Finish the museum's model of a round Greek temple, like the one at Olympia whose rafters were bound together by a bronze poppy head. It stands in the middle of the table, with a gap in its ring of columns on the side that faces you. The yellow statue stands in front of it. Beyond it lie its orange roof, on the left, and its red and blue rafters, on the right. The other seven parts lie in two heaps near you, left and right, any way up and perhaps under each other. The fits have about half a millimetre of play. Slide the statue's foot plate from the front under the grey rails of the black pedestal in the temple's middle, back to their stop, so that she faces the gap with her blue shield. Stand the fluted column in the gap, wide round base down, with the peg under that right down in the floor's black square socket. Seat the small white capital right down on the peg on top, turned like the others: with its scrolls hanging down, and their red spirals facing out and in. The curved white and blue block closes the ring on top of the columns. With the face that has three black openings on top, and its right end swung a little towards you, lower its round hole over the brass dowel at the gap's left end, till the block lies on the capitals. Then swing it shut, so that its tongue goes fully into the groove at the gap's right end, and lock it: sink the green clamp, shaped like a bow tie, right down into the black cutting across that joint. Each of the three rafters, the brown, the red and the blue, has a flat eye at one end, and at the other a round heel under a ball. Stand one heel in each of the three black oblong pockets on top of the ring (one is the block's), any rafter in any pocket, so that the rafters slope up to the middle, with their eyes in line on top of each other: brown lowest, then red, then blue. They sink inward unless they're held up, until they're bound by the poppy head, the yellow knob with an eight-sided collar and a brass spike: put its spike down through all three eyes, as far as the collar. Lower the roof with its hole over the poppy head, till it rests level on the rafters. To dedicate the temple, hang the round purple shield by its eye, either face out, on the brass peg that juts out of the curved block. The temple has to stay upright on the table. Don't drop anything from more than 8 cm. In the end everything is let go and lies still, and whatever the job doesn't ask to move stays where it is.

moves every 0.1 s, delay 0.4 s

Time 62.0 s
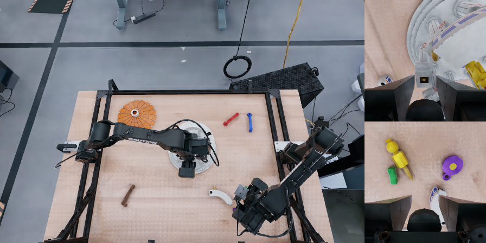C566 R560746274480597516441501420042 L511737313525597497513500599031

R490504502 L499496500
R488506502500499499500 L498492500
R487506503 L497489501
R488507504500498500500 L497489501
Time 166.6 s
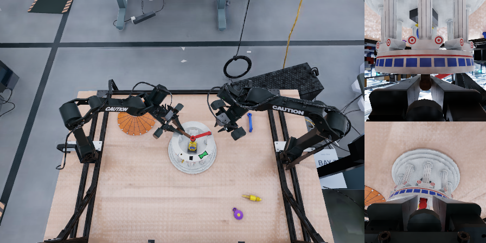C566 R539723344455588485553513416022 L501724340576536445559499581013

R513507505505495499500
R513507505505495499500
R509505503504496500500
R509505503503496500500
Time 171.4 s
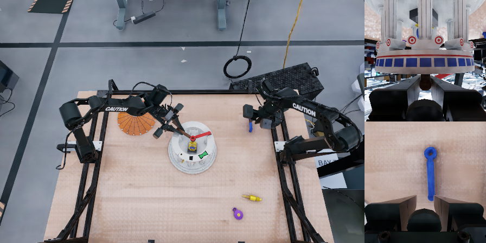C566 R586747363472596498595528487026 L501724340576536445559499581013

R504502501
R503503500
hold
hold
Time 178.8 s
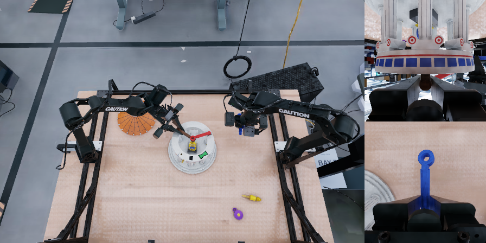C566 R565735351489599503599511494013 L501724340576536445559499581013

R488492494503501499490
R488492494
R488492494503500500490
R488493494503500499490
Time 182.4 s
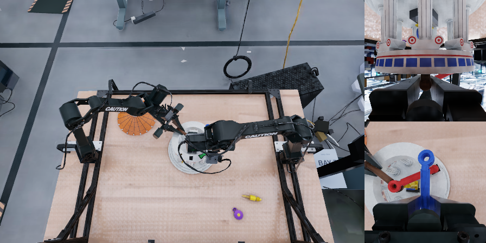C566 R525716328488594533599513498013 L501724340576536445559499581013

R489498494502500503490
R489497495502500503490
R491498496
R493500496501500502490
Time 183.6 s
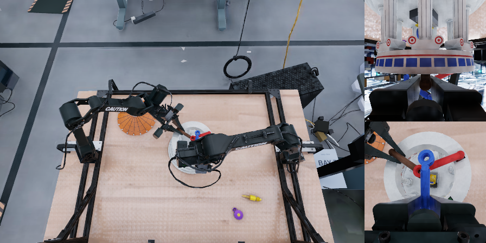C566 R514716322481590540598521500013 L501724340576536445559499581013

R495501498501500502490
R495501498
R496501498
R496500498501500502490
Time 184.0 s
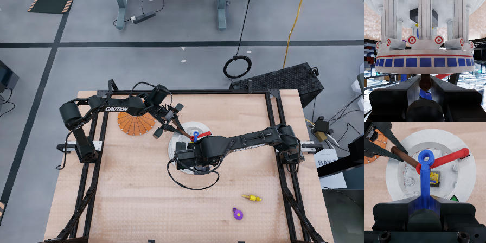C566 R512717321481589541598521500013 L501724340576536445559499581013

R496500498
R495501498
R497500499
hold
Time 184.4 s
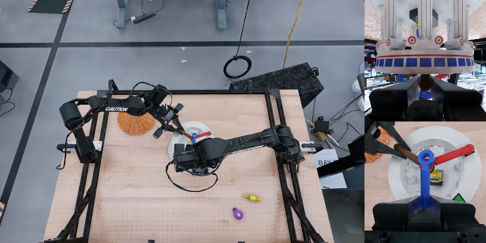C566 R511718320479588542597523500013 L501724340576536445559499581013

hold
R499498500
R499498501
hold
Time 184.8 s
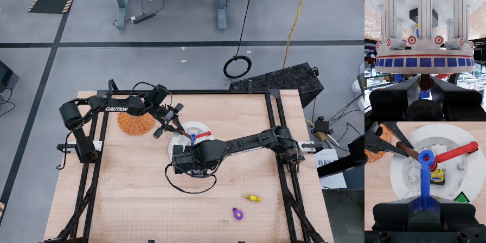C566 R510719319479588542597523500013 L501724340576536445559499581013

hold
hold
hold
hold
hold
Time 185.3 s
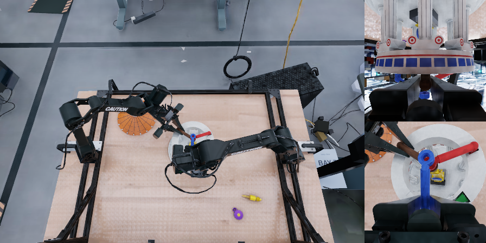C566 R509718319478588542597524500013 L501724340576536445559499581013

R500502501
R500503501501501500490
R501505501502501500490
R501504501
R500505501
R500505501
R500505499
R500503499
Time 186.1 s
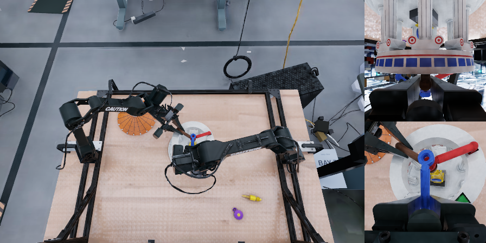C566 R510720320479587544597523500013 L501724340576536445559499581013

R500503500
R501504500
R500505500
R500503500
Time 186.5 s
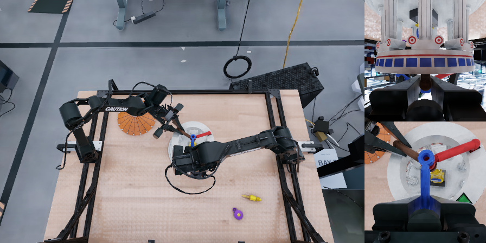C566 R510722320479587544597524500013 L501724340576536445559499581013

hold
hold
hold
hold
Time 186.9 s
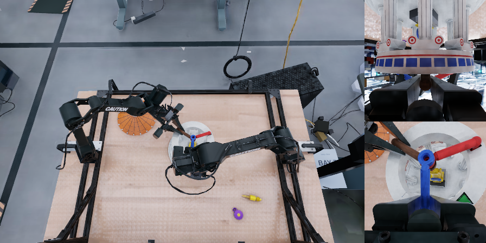C566 R510723320479587544597524500013 L501724340576536445559499581013

hold
R500501500500500499514
R500501500500500499511
R500501500501500499508
R500498500
R500497500
R499499500
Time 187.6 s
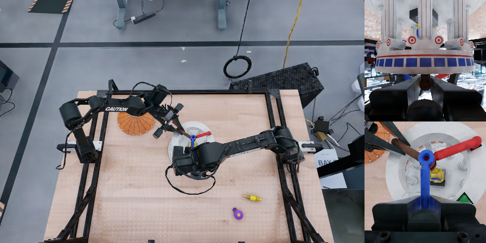C566 R510724320480587544597523500022 L501724340576536445559499581013

R501494497
R503490495
R503487493
R503486493499500501500
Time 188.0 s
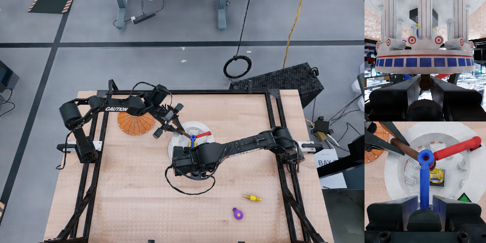C566 R510723320479587545597523500022 L501724340576536445559499581013

R507492493499498500500
R511497491500495499500
R512500490500493498500
R512500491499493498500
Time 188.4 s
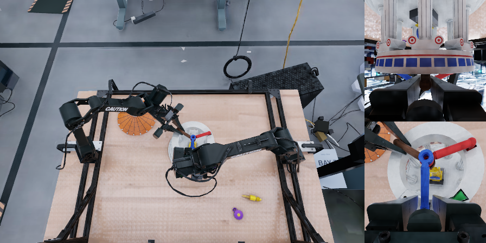C566 R511719318479587544597523500022 L501724340576536445559499581013

R511500492499495498500
R511502493499494498500
R511505493500493498500
R512506492500493498500
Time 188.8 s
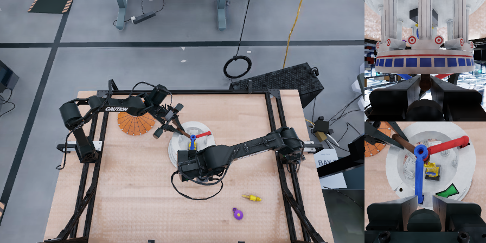C566 R515718314477588542597522507022 L501724340576536445559499581013

R512507493500493498500
R512507493499493498500
R508504495499495498500
R509504495500495498506
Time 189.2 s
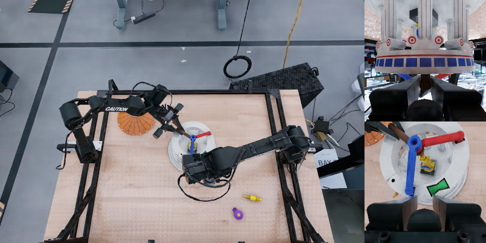C566 R519720311476589539597519515022 L501724340576536445559499581013

R510505494500494498506
R512506493500493498500
R512505493500493498500
R512505493500493498500
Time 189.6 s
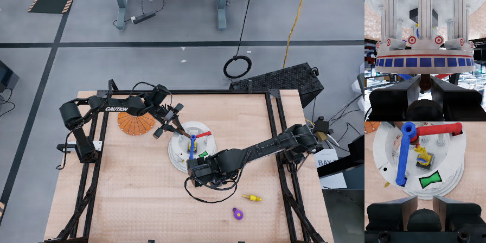C566 R523722309476590536596517522024 L501724340576536445559499581013

R508504495500495499500
R508504495499495499500
R511505494499494498500
R512506493500493498500
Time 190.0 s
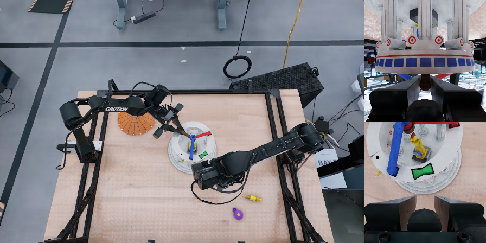C566 R528724306475591534594514531027 L501724340576536445559499581013

R512506492500493498500
R511505493500493498500
R509504495500495498500
R509504495500495499505
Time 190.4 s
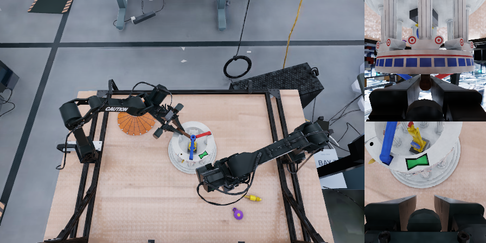C566 R532726304474592530591513539027 L501724340576536445559499581013

R510504494499494499505
R511506493499493498500
R512506493500492498500
R512507493500493498500
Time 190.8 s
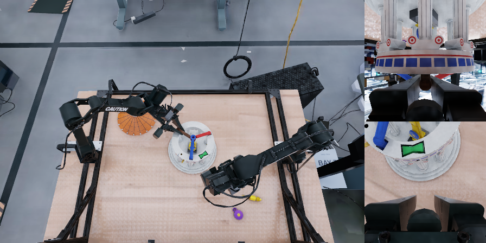C566 R536728302474592528588511545029 L501724340576536445559499581013

R509504494500495499500
R509504495500495498500
R510505494500494498500
R512507493500493498500
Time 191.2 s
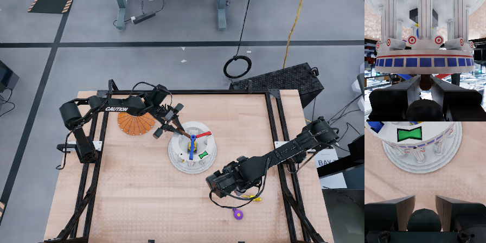C566 R540730299474593525583509554031 L501724340576536445559499581013

R512506493500493498500
R512506493500492498500
R508504495500495499500
R508504495500495499505
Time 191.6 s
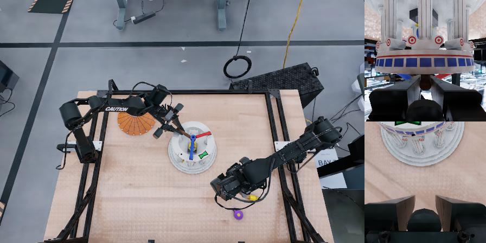C566 R544732296474594522579508560031 L501724340576536445559499581013

R511505494500494498505
R513506494500493498500
R512506493500493498500
R511506493499493498500
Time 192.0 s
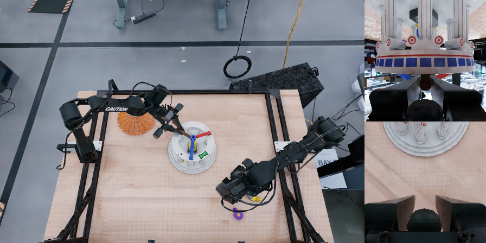C566 R548734294474594520574506567033 L501724340576536445559499581013

R508504496500495499500
R509504496500495499500
R511504494500493499500
R512506492500492498500
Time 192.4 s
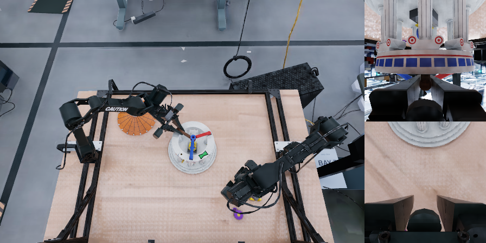C566 R553737291475595517568505574035 L501724340576536445559499581013

R512506493500493498500
R512506493500493498500
R508504496500495499500
R508504495500495499500
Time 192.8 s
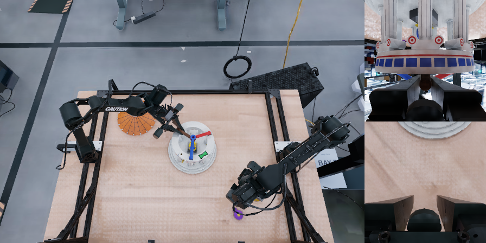C566 R556739289475596514561504579035 L501724340576536445559499581013

R510505495500494499500
R512506492500492498500
R512506493500493498500
R512506493500493498500
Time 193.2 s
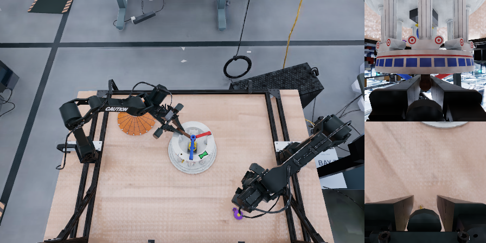C566 R560741287476596512555503584035 L501724340576536445559499581013

R508504495500495499500
R508504495500495499500
R510505494500494499500
R511506494500493499500
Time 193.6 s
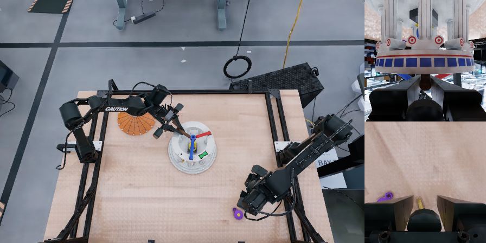C566 R565743284477597510546502589035 L501724340576536445559499581013

R511505495500494498500
R510504495500495498500
R508503495500495499500
R506503497500496500500
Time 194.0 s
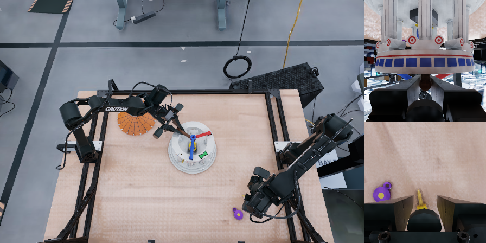C566 R568745282478597508539502592035 L501724340576536445559499581013

R505503497500496500500
R506503497500496499500
R506503497500496499500
R505502497
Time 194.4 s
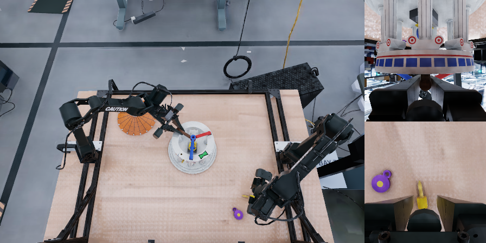C566 R572747280479598506533501594035 L501724340576536445559499581013

R505502497500497499500
R504502498
R504502498500497500500
R504502498
